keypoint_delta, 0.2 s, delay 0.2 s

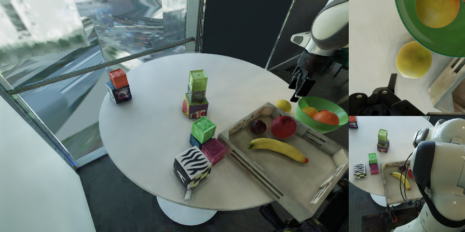R 440 403 495, 0 100 -2, -37 -2 -93, 81. Camera 505, -1 72 69, 100 1 0

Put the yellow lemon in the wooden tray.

R506522519503502488502498499
